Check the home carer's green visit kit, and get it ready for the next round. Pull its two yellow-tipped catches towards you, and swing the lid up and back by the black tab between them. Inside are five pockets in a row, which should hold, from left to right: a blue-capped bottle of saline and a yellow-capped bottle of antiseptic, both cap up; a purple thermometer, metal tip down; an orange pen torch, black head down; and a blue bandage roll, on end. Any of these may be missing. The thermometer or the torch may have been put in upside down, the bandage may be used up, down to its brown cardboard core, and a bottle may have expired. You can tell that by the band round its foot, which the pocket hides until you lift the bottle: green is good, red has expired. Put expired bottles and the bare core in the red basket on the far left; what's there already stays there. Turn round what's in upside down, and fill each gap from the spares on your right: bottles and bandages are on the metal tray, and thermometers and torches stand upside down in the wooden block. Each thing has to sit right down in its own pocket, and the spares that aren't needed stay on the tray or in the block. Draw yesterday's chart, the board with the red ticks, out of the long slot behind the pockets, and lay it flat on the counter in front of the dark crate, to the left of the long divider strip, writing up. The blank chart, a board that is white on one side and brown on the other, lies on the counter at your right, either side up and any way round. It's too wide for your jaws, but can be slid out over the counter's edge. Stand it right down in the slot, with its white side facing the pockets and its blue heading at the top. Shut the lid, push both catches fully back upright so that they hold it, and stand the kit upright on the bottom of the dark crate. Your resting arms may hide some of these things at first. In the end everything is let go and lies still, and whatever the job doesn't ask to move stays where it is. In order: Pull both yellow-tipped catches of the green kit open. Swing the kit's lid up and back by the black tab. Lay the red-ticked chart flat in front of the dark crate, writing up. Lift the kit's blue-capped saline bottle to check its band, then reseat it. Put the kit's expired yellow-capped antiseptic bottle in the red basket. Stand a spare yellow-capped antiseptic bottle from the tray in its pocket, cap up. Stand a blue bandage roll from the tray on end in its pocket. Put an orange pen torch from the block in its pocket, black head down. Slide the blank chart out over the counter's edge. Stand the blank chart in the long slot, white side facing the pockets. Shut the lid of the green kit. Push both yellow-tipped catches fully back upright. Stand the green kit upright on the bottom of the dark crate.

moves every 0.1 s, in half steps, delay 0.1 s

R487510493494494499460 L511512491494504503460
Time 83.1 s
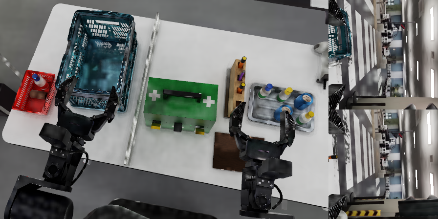C571 R566664317519497598598507481100e551645172 L458658330525502597597504475099e424642186

R477520486488486497460 L522524480488508505460
R455534472475474494460e581476464 L546542461479518510460e433476497
R440544464467466491460e609468461 L561556448473524513460e416472504
R430546459467460489460 L569560441471526515460
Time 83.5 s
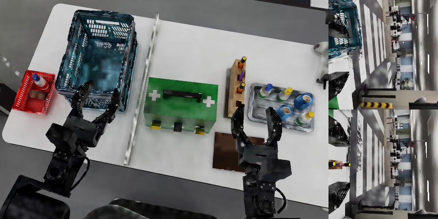C571 R560670313507510599600502493059e560642168 L464665325532514594594506467057e417640185

R427546457467460491460 L571562441469526513460
R434548458465462491460 L569560441469526513462
R432544459465462491473e572484513 L567558443471524513475
R432542461467462491488e567492528 L567556445471524513490e479508534
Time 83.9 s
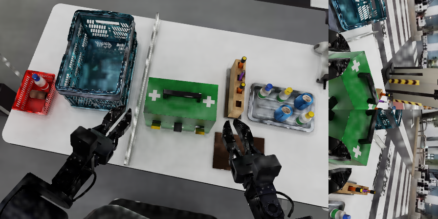C571 R546682304481536591598497522006e575637165 L477679312546539580586505449005e409637187

R432542463467462491500 L567556445471526513500e484516546
R449530473475472494500 L552538461479520510500
R464516485485480495500 L540524474487514507500
R481508494494490499500 L521510488494508503500
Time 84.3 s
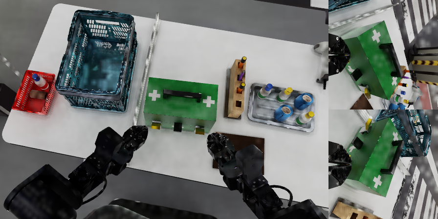C571 R534690297464555575590500544000e585637171 L489690302552556564577501436000e407640193

R494498499 L508502497
hold
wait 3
R495506511 L503506510
R492512519 L508512517
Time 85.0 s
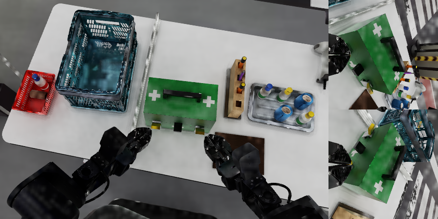C571 R532691297462557573589500546000e586638174 L490691302554558562575501434000e407641196

R486524538498498498500 L517522532
R481534550 L525530546
R483536548 L520534542
R485538536 L513536531
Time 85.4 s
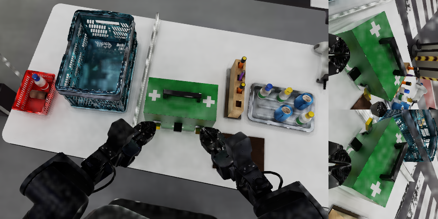C571 R530696304462557572588500547000e584642181 L494696309554558561575501434000e411645201

R491538515 L507538511
R496536500 L502536498
R496536484 L498536484
R496536476 L498532476
